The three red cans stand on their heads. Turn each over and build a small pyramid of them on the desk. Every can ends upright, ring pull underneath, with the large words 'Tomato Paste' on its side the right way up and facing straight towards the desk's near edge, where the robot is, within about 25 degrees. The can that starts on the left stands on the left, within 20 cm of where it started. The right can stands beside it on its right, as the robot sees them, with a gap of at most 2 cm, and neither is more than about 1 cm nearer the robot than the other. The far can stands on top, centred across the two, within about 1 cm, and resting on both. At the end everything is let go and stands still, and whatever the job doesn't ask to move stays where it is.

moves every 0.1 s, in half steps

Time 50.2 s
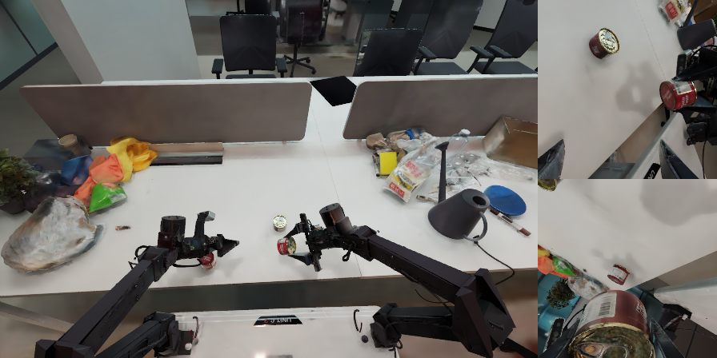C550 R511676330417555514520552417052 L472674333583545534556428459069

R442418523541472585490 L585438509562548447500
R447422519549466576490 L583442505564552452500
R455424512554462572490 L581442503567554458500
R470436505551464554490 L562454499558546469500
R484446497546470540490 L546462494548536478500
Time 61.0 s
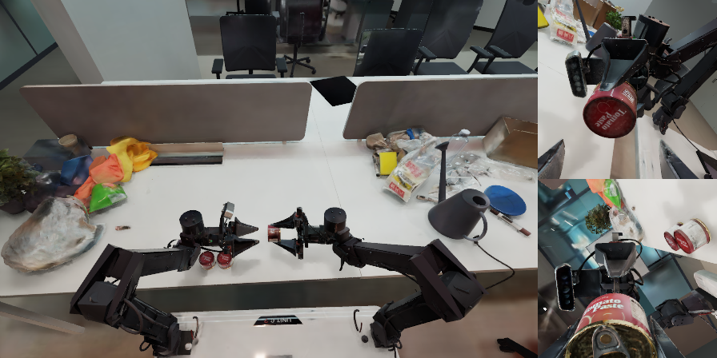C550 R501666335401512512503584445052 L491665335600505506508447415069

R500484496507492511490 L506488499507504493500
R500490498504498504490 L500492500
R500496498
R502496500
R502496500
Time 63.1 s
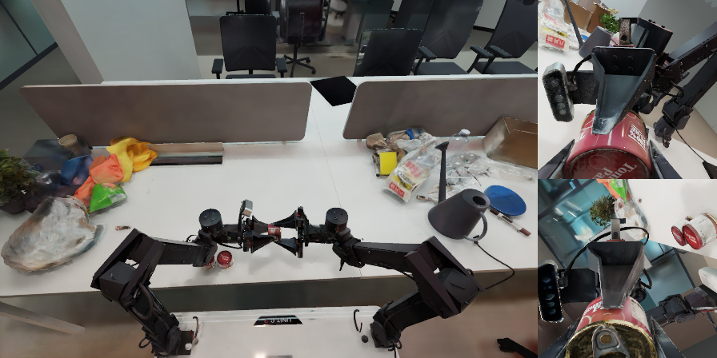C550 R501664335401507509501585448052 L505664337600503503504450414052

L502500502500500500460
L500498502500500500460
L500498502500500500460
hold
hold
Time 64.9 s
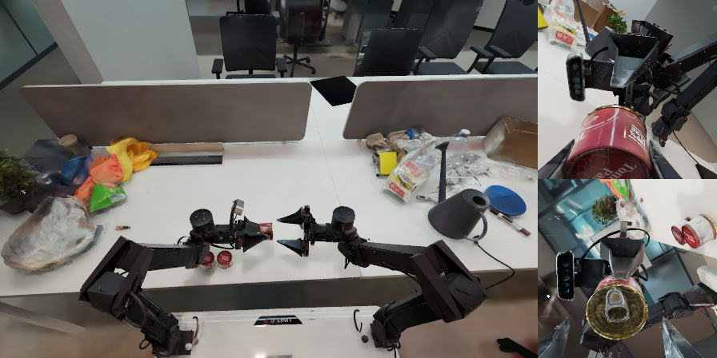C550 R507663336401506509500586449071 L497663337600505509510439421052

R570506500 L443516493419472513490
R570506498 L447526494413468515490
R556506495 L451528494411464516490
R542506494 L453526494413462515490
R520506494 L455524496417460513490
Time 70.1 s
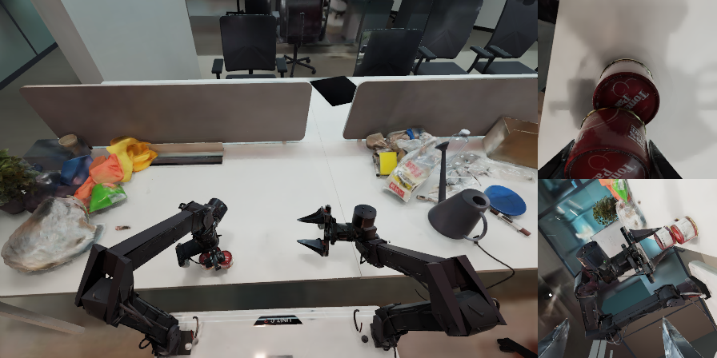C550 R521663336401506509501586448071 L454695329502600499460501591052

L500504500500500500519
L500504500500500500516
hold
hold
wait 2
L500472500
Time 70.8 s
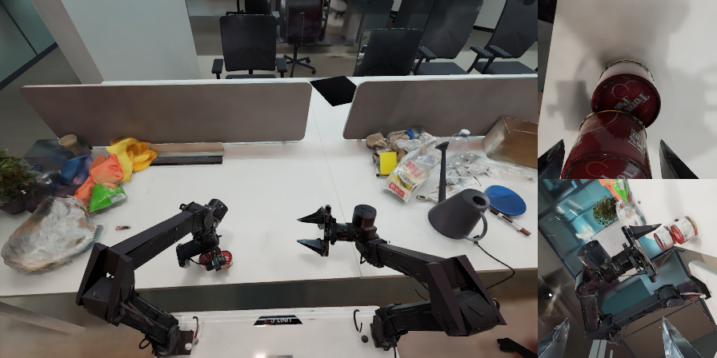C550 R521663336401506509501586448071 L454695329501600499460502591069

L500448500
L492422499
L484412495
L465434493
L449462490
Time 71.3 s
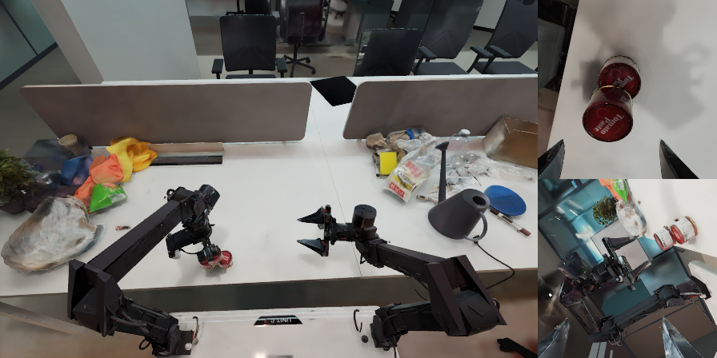C550 R521663336401506509501586448071 L450680330502600500459501591069

L463486491
L488492497
L502496500
L504498502
L504498502
L504498502
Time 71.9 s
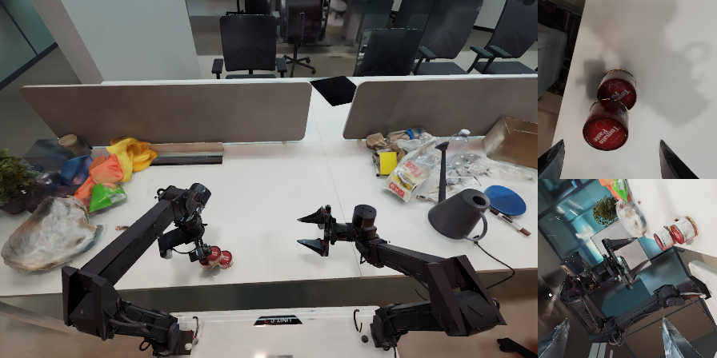C550 R521663336401506509501586448071 L446678329501600499459501591069

hold
hold
hold
hold
hold
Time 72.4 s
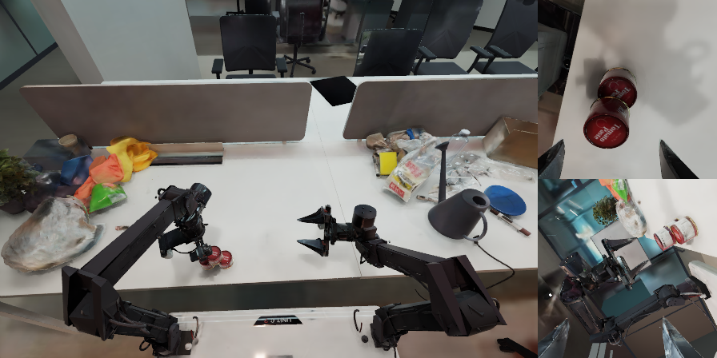C550 R521663336401506509501586448071 L447678329502600499459501591069

hold
hold
hold
hold
hold
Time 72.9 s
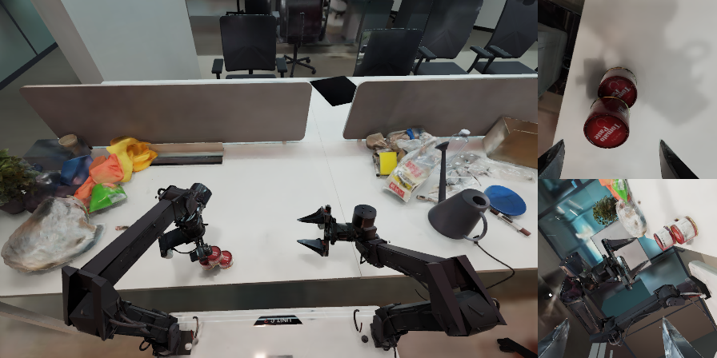C550 R521663336401506509501586448071 L447678329502600499460501591069

hold
hold
hold
hold
hold
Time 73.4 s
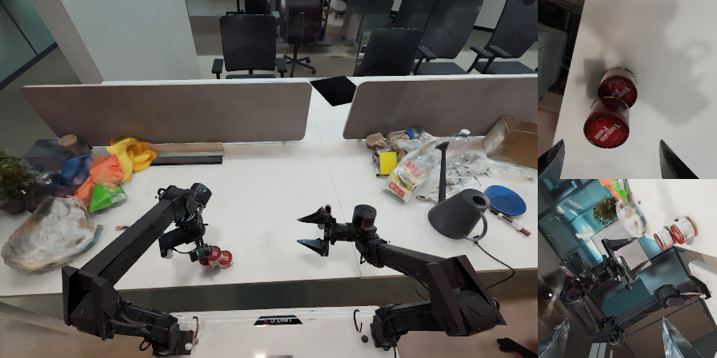C550 R521663336401506509501586448071 L447678329502600499460501591069

done
